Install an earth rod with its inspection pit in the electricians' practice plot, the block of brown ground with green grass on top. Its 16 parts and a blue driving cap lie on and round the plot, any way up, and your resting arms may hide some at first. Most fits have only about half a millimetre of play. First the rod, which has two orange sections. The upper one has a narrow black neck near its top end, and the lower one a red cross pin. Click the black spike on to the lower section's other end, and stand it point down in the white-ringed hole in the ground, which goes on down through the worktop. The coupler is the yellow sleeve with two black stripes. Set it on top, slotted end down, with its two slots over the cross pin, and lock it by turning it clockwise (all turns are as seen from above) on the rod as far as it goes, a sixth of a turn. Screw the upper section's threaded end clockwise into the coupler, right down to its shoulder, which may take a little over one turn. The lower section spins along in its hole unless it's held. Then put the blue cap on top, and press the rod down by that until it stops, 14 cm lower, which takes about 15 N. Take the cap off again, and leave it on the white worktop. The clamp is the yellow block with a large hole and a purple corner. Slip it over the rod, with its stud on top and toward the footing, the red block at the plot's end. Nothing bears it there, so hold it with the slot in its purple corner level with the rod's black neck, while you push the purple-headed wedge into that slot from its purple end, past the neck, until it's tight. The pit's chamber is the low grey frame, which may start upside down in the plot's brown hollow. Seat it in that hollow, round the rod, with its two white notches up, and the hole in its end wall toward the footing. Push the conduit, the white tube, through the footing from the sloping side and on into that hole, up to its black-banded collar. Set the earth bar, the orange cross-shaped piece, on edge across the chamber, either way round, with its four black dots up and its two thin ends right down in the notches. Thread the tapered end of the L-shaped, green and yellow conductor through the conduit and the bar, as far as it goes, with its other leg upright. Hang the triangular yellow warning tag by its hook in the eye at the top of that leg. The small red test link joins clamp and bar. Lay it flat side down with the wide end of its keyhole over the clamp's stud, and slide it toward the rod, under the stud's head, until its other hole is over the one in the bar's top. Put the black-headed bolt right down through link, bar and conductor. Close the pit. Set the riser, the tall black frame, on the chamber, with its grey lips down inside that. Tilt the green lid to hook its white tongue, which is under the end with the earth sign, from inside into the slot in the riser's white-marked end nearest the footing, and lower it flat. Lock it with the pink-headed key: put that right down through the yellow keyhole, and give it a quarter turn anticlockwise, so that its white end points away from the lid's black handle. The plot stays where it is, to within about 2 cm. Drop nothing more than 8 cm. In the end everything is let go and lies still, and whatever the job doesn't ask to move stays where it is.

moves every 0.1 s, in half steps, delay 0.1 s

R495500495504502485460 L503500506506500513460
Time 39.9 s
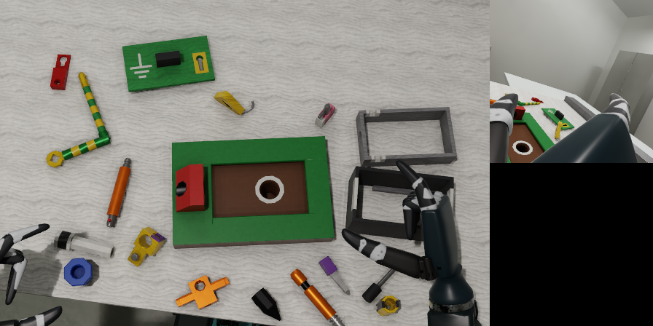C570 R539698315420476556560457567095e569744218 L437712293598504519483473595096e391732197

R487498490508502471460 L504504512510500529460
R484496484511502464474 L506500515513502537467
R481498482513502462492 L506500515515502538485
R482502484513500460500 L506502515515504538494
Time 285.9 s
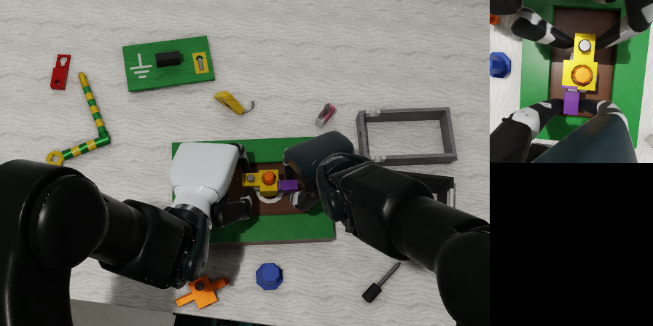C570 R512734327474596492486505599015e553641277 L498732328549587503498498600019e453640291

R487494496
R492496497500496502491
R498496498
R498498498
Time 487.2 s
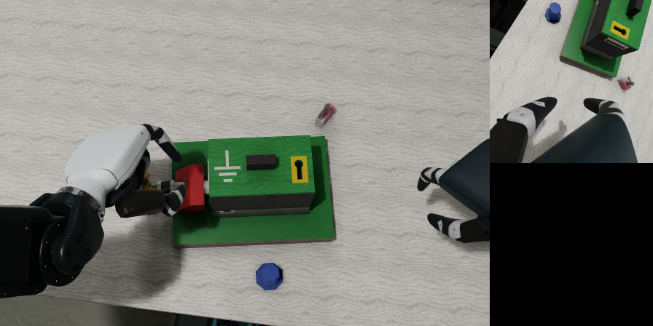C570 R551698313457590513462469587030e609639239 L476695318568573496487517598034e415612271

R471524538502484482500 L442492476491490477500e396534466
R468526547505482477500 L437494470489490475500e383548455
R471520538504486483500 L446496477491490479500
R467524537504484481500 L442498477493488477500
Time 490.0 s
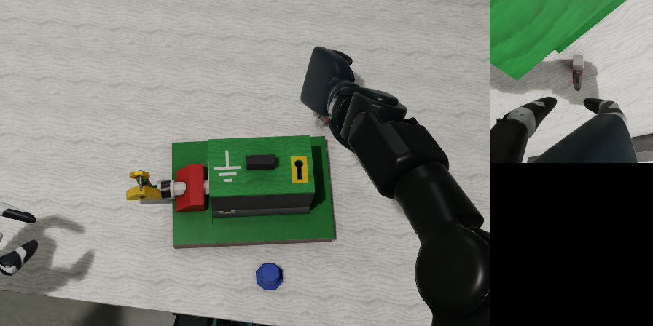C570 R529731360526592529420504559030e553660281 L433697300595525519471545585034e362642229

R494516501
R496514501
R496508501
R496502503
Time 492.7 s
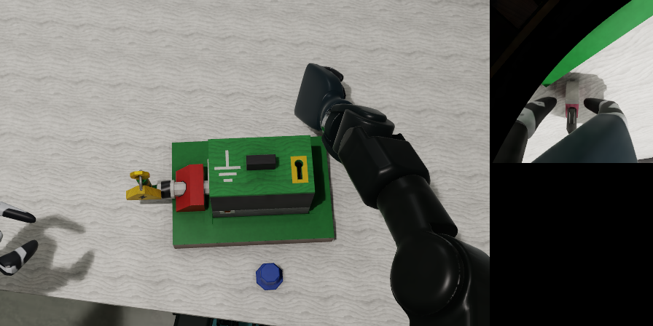C570 R528745360524593529419502559030e550672282 L433697300595525519472545585034e362642229

R499504496
R499504496
hold
hold
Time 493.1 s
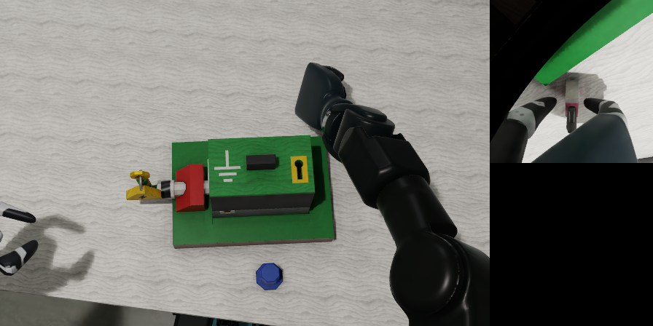C570 R528745360524593529419502559030e549672282 L433697300595525519472545585034e362642229

hold
hold
hold
R500500498500500502467
R500500498500500500467
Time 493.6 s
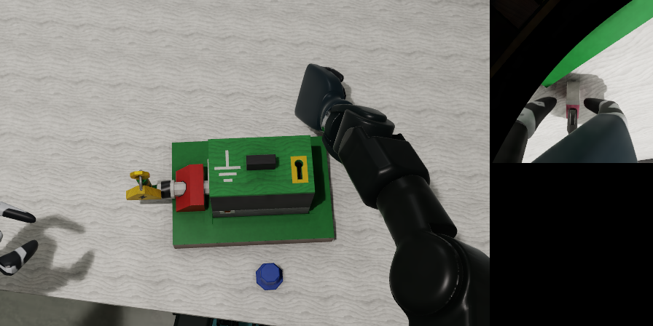C570 R528745360524593529419503559022e549672282 L433697300595525519472545585034e362642229

R500498502500500500490
R498498502500500500493
R500500500500500500493
R500500500500500502493
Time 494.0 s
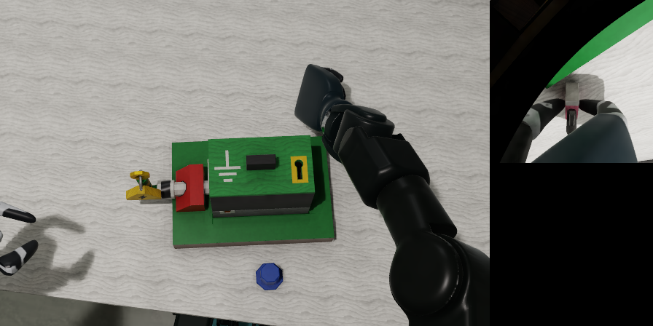C570 R528746360524593529419503559013e549672282 L433697300595525519472545585034e362642229

hold
hold
hold
hold
R500484500 L520496499506508501523
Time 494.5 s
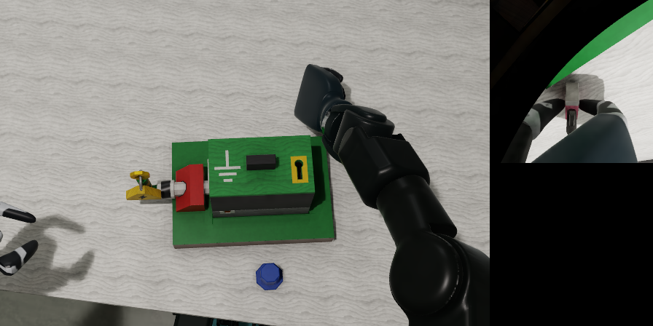C570 R528746360524593529419503559013e550672282 L433697300595525519472545585034e362642229

R500470500 L540490499513516504523
R507460495500500502493 L558492498516524502513
R517448494501500504493 L566494499518526502500
R532442486499500510493 L570504499516526498500
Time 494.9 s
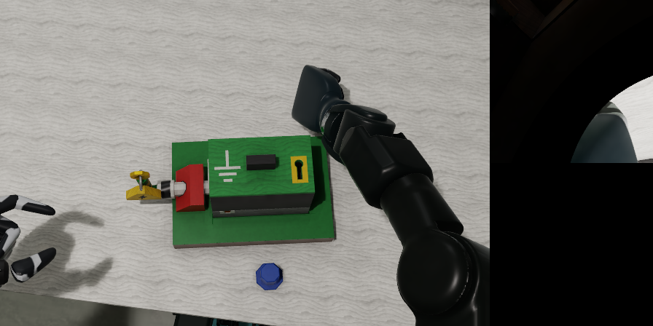C570 R526743358522594528418502557013e552668281 L441695300596526510481535592053e364641235

R542438480500500514493 L574508498514526496500
R547438473503498522493 L576516496511524490500
R546438468504498530493 L576520498512522486500e527542581
R543454474503500524493 L556522498507516489500e518546558
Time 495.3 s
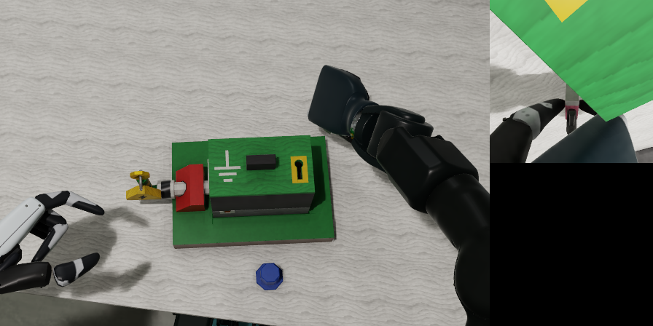C570 R530734352509596527416493554013e564659279 L456695299598521495499524597053e369643249

R543456472503502524493 L552528499504512483500
R533454463506500529493e574466462 L561526500507512475500
R522464471505498524493e554472468 L550526497501510480500
R530462470507500521493 L548530496497506478500e517586538
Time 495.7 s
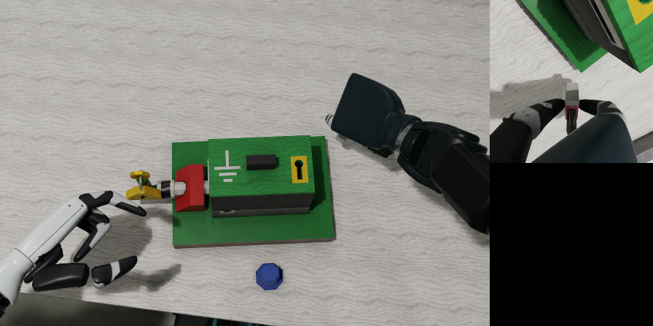C570 R534726345490595529418476552013e578653273 L467698298599509487512517598053e374653261

R523456461508498531493 L555528501500502470500e519614536
R519456449509498537493 L558536498495498462500
R526458452511502537493 L556542494491496461500
R521468447511500535493 L552540495489494461500
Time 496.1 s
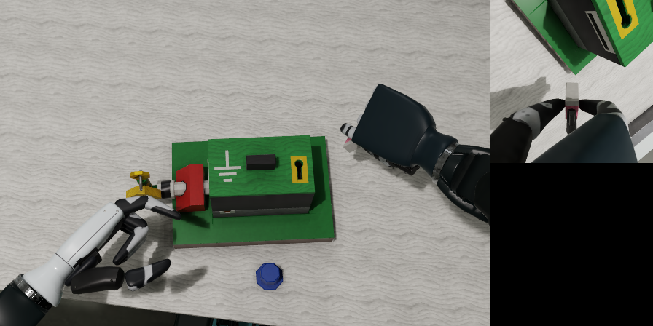C570 R535717338470589535424456547013e590651265 L477701299598489486516513598053e379672268

R515472448511500535493 L548538496487492463500e536642495
R507474449511498537493 L546536496487488463500e538644479
R503478447511498537493 L542538496485486464500
R497484446511498535493 L544540498483484466500
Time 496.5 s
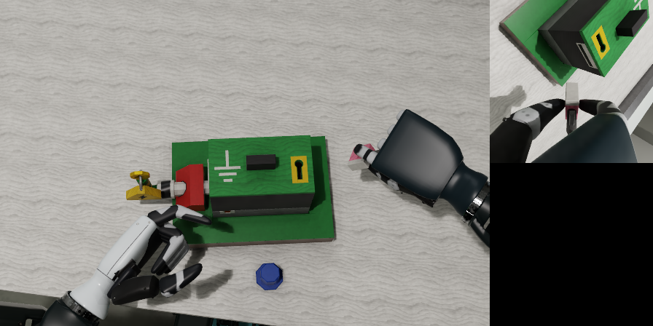C570 R535709328448575541437434540013e601654256 L487705298593464492514514598053e387696269

R491486445511498535493 L544534498484484468500
R480488442511496535493 L550520497487488476500e559606460
R474492443511494535493 L552508499487490482500e559588462
R466496442509492535493 L549490502492494489500
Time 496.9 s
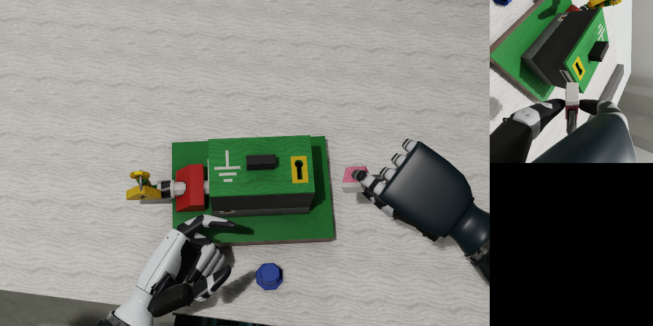C570 R531704318430555545454417531013e607661251 L496710298585448504508521598053e398715264

R460498443507492535493 L549478503497498494500
R452502444505492536493e507584489 L529480504e529528488
R446504447505490536493e501598490 L511486505e510530472
R445514451499492536493
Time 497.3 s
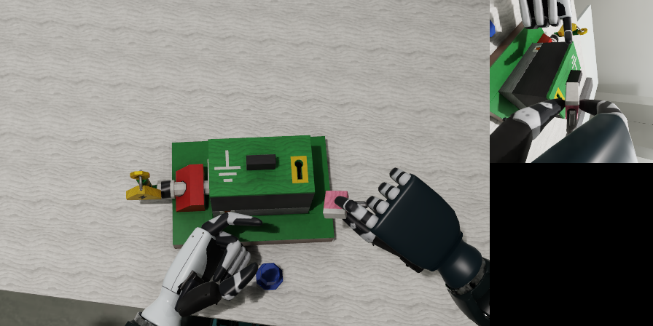C570 R523699309417533545474406520013e608672249 L503706299584446505507521598053e405723262

R450522460496494531493 L498506500
R453518466497494525493 Le504524471
R458510475498494518493e485578490 Le505530465
R465508480498494514493e488574483
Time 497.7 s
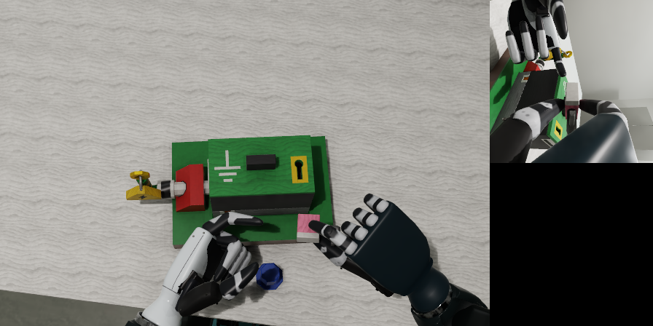C570 R515700302411516542491402518013e606686249 L503707299584446506507522597053e405726258

R476516485494496513493
R478524487493496507493 Le506524467
R478512489495496507493 Le509530460
R481506492497496506493e490550483
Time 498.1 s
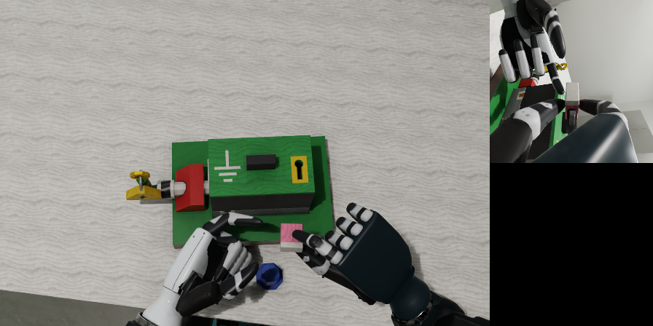C570 R511702299408510539498402520013e604696247 L503707299584445506507522597053e406729255

R483502494499498506493e489556477
R487514494495500507493
R489520491495498505493 Le507518475
R491510495 Le507518477
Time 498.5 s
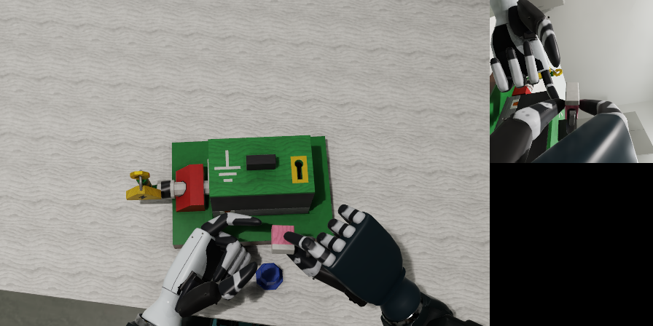C570 R508701298408505538502402520013e602702245 L503707299584445507507522597053e406731252

R494504499e497516492
Re499512492
R498506500
R498508498
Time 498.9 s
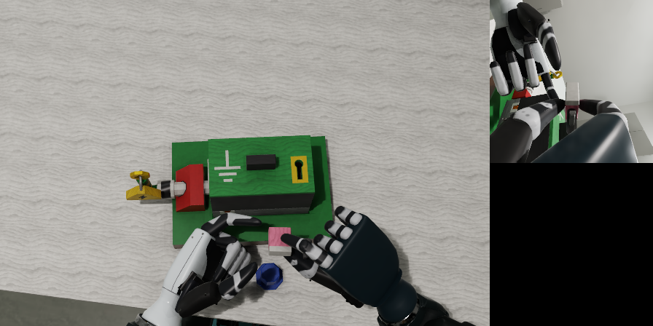C570 R508701298407504537503402519013e601705245 L503707299583445507507523597053e407733249

R498506498
hold
hold
hold
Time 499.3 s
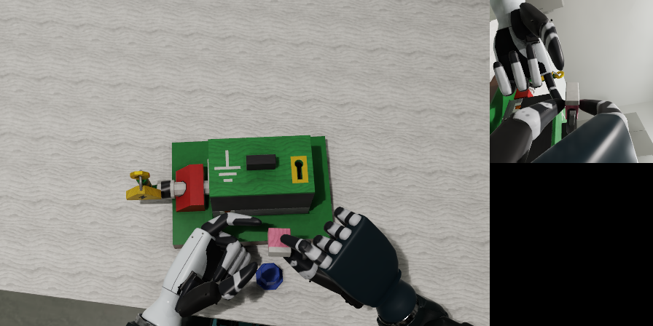C570 R507701298407505537503402520013e601705244 L503707299583445507507522597053e407733249

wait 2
L510492499498500502500
L520484499498502502500
L524478501
L523478505
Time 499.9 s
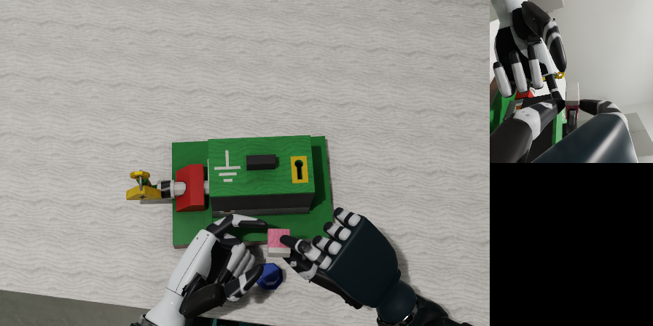C570 R507702298407505537503402520013e601705244 L505706298585447506507523597053e409733250

L519484506
L515486504e522510497
L507492505e515510492
L502494502
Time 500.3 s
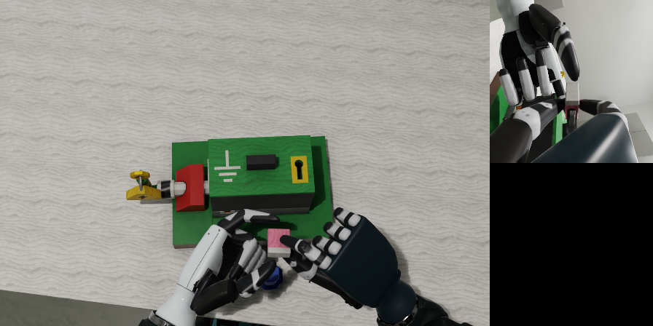C570 R507702298407505537503402520013e601705244 L509703299584447506507522597053e413734252

hold
hold
hold
hold
L498504502498500500460
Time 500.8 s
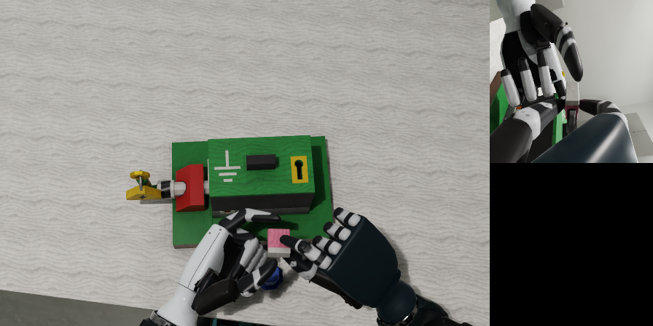C570 R507702298407505537503402520013e601705244 L509703299584446506507523597053e414735251

L498506502500500500460
L500506500500500500467
L498504500500500500473
L498504502498500500473
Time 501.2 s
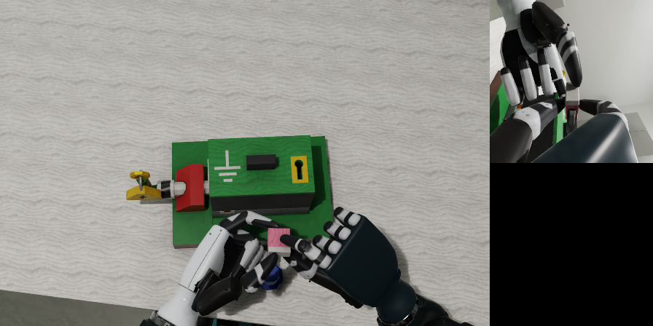C570 R507702298407506537502402520013e601705244 L509703299584446506508523597033e414735251

L498502502498500500473
hold
R500498500500500500527
R500498502500500500527
R500498502500500500517
R500500500500500500506
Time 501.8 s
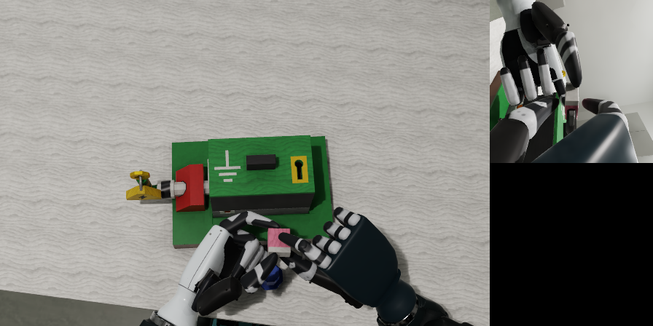C570 R507702298407506537502402520026e601705244 L509703299584446506508523597033e414735251

hold
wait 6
R517498494
R535496487
R546494486496502501500 L501490494503510508490
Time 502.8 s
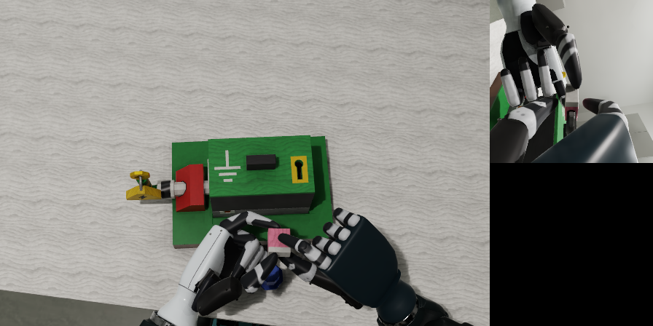C570 R508702297407505536502402521027e602705244 L509703299584446506508523597033e413734252

R551492489494504501500e532496455 L503480490506520515490
R544486496485504506500e528498456 L501468492513524522490
R536490501473504508500 L501466496516524526490
R533490506467506509500 L502470502516522530490
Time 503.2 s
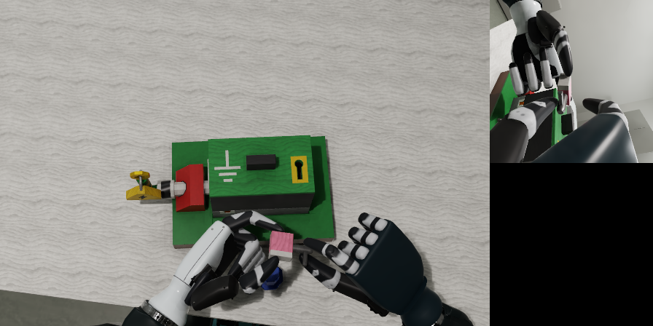C570 R515699296407505537506404528028e607703238 L510701297590456494518523596033e408728258

R533482508467506510500 L503470504518520532490
R534478510469508510500 L503474508518516532490
R532480510469508508500 L503476510516514532490e475390572
R529484508467508507500 L506474511516514532490e482378573
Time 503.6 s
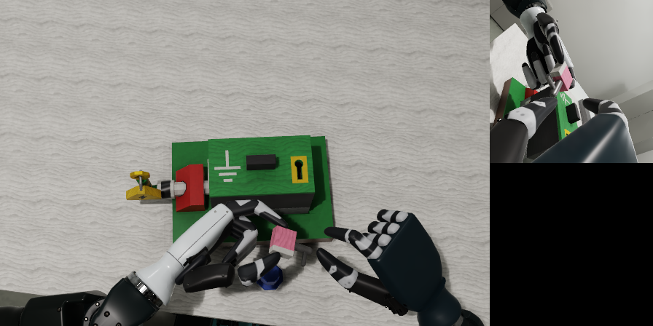C570 R521696298408506539516415550028e611699234 L510699298595477479526520595033e402713269

R529482508467510507500 L506472515521514536490
R531480508469510506500 L507472519519512536490
R531480508470510504500 L506476517517510534490
R532482510470512504500e518470481 L507476521517508534490e512382545
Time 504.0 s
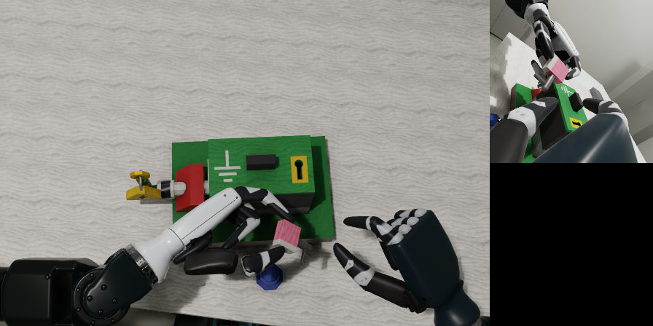C570 R527693301410510543525432569028e615694231 L511696299595501469530518594033e400693280

R532480510470514504500e516468486 L507478523515506536490e518368542
R531482508469514506500 L508478529519502538490
R529482508470514504500 L510476531519502536490
R532480510472516504500 L510478533517500536490
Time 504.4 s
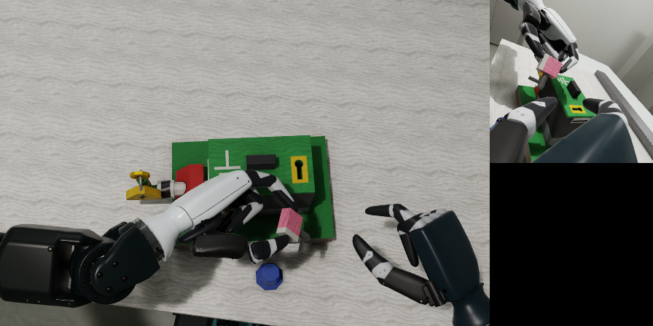C570 R533691304414516548536452580028e617687228 L512695303590527466529519594033e404671287

R532480510472516504500 L509478537517498536490e556350509
R532480510472518504500e510410511 L513478537517496538490
R534472514476520501500e506390515 L515478538519496536490
R534460516482520500500 L518480540519494536490
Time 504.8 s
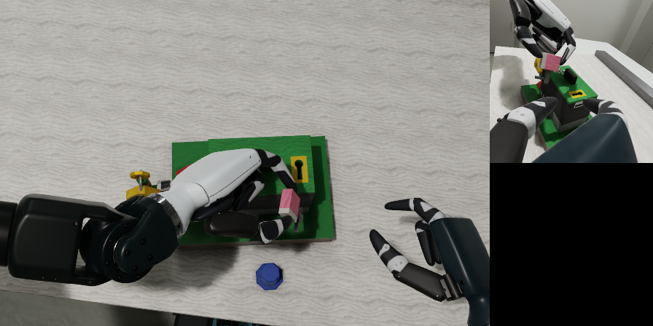C570 R539692306419525553548476585028e619677229 L512695309581551471522520596033e414646289

R535448520486522502500 L516486540517492536490e596382475
R533460518482522502500e491408507 L516486542519490536490
R532466516480522501500 L518486546519490534490
R531456520484522502500 L519492548516488532490
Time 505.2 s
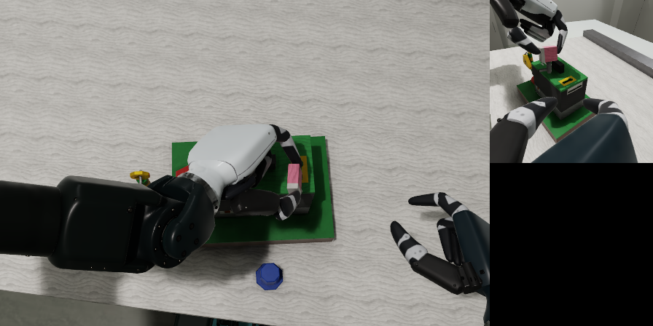C570 R546691308427534559561495579028e618661231 L514694318569570482511515598033e431627285

R531458520486524502500 L517500550514484530490e616442462
R533468520484526502500 L514510545513486524490
R531470520484526502500 L515518538513490518490
R529470520484526502500 L509534521507494509490
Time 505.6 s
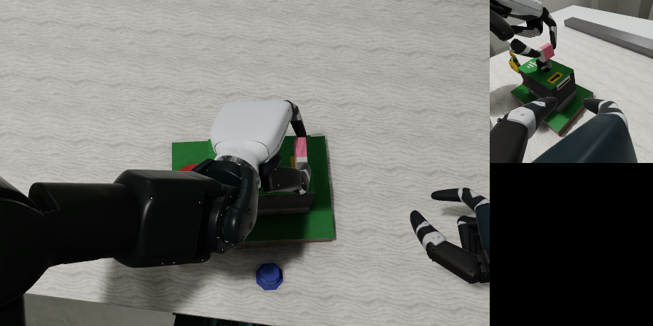C570 R553689310436542565574511566028e616649232 L516696326556582494498509600033e449619280

R527474521484526502500 L502546512504498503490
R523474521484526504500 L500534502e535502493
R523478519484526504500 L498518500e536488483
R522482517484526504500
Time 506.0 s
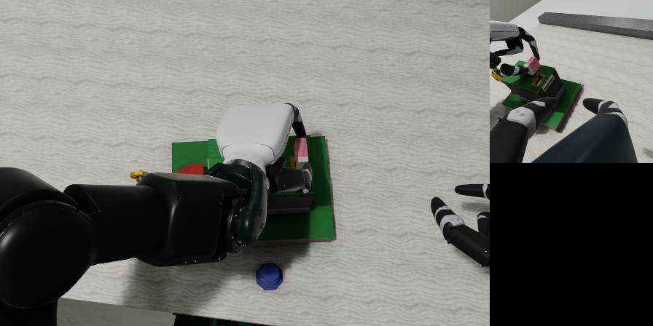C570 R560688313447549569584524548028e612640234 L516703329555583496495508600033e456621281

R522486517484526502500e468448514 L502494500
R514486512492516499500e471454510 Le526486482
R508480515498514500500 Le530484480
R510484513495518505500
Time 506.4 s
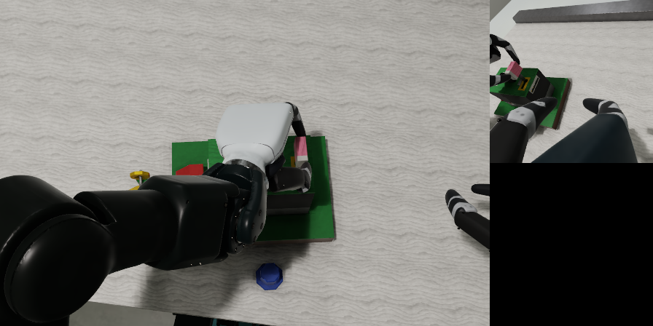C570 R564688314457556570590531531028e607633237 L516702329555584497495507600033e459619278

R514494512493518505500
R509496509496510503500e474464503
R509498507496512503500e470458504
R507492507494514503500 Le517494490
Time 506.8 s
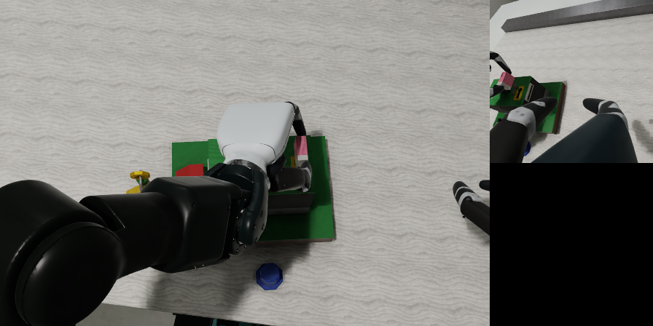C570 R568689315463559572592535518028e604629238 L517702329554584497496506600033e461618277

R504486512495514505500 Le515494490
R505494509496512503500
R505496505e478476503
R503498504e482478500
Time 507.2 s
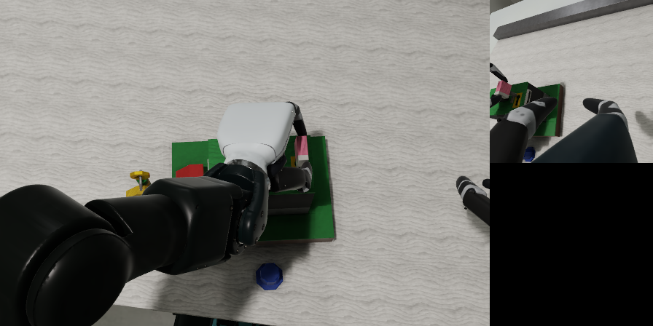C570 R569688316467561572592539509028e601625239 L517702329554584497496506600033e463617276

R497492504
R495490505
R496496503
hold
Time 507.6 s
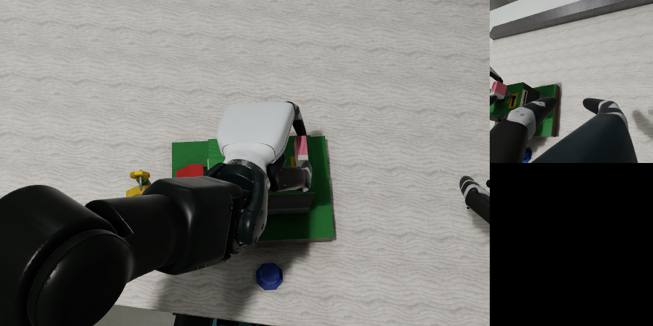C570 R570688317468561572592538509028e599622239 L517702329554584497496506600033e463617276

hold
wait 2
L502504500
L502510502500498500490
L500512502
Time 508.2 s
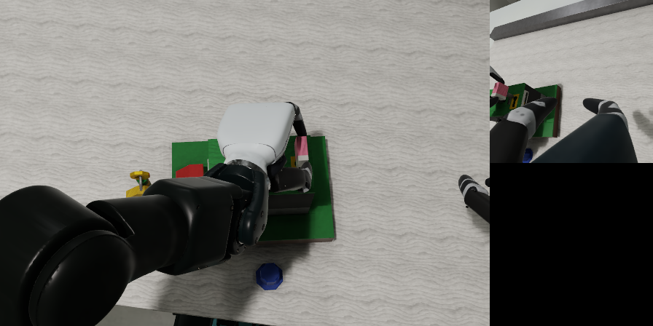C570 R569688317468561573592538509028e599622239 L517702329554584497496506600033e463617276

L500512500
L498510502
L498512502
L498514502
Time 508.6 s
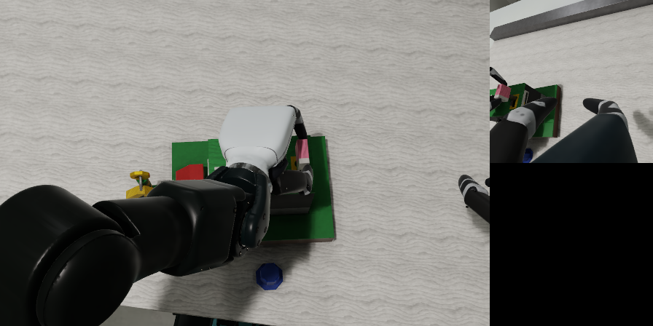C570 R569688317468561573592538509028e599622239 L517704328554584497495506600033e464618276

L498516502
L498516502
L498516502
L498516502
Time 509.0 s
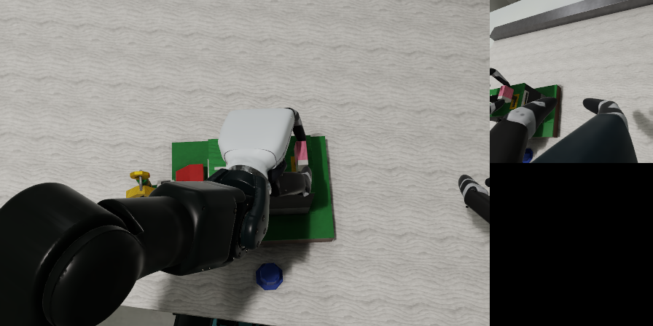C570 R569688317468561573592538509029e599622239 L517706329555584497495507600033e464620277

L498516500
L498516500
L500516502
L500516502
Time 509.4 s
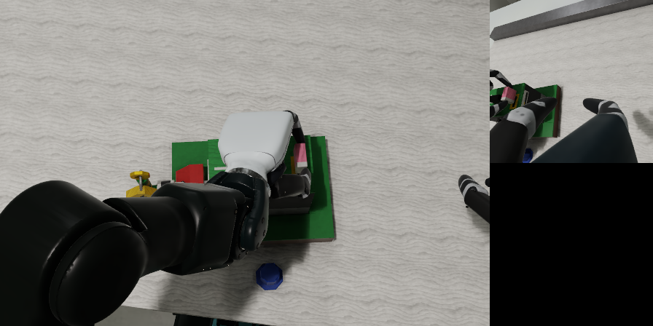C570 R569688317468561573592538509029e599622239 L517709329555584497495507600033e465621278

L498514500498500500490
L496512499
L500500500
hold
hold
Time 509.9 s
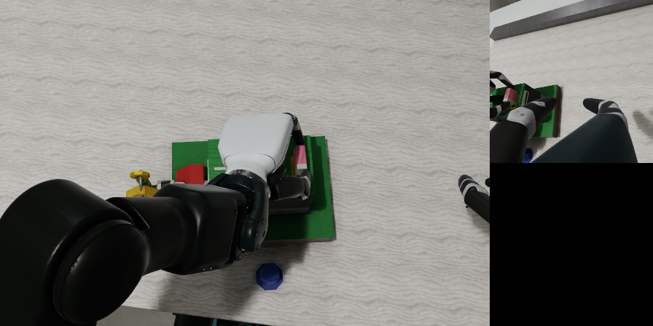C570 R569688317468561573592538509029e599622239 L517710329555584497495507600033e465622279

hold
hold
L498502500502500500532
L498500502502500500532
L498500502502500500522
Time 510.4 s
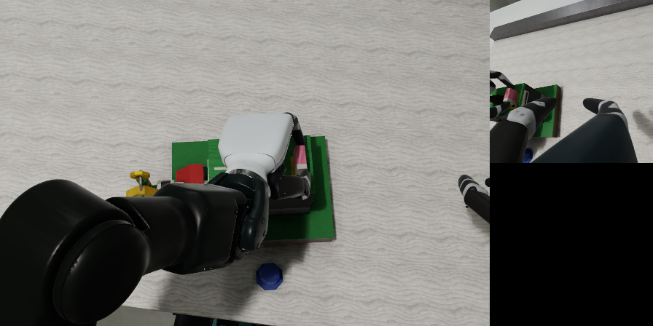C570 R569688317468561573592538509029e599622239 L517710329555584497495507600042e465622279

L500498502502500500507
hold
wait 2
R482496502498496498500 L498492500
R465492507497494496500 L494484501
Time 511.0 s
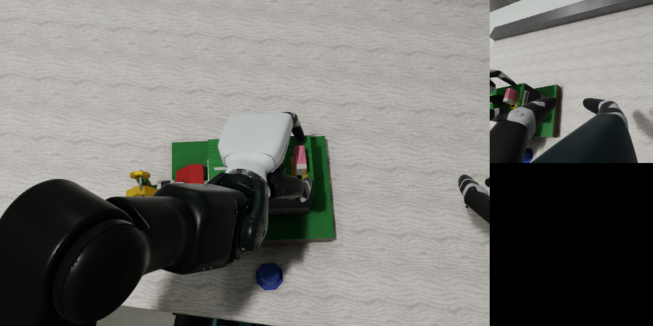C570 R569688317468561572592538509029e598622240 L517710329555584497494507600053e465622279

R441486512497490492500 L490476499
R429484516496488488500e420450535 L488468500
R447486513496490488500e425448524 L490474499
R439486514498488488500 L483478494
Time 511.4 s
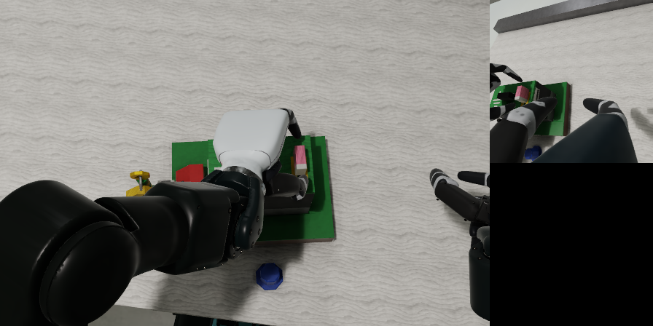C570 R559687319466564569593536512029e590617245 L515706329555584498494506600053e463620278

R428490518496488488500 L476478487
R427498516494490487500e408466533 L474476485498500500500
R425506514492490485500e393468533 L461476479492498499500
R419508515494490485500 L448482471486498498500
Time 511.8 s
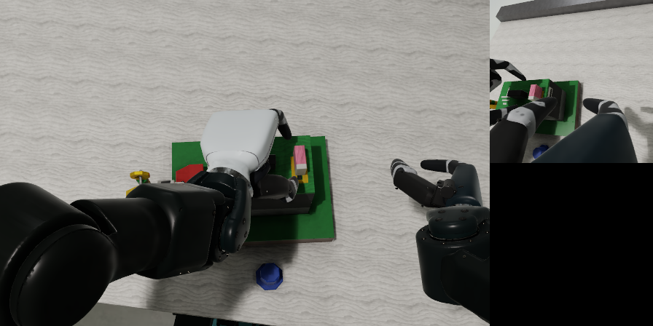C570 R548686322467568565594532515029e576612250 L511703326555584496494508600053e459615276

R416510517494490487500 L439484466484498498500e428472494
R447512509494492489500 L463488479490498497500e451484497
R451518509495494491500e424496518 L461490477491496495500
R445526509493498491500e412500522 L449490467487496494500
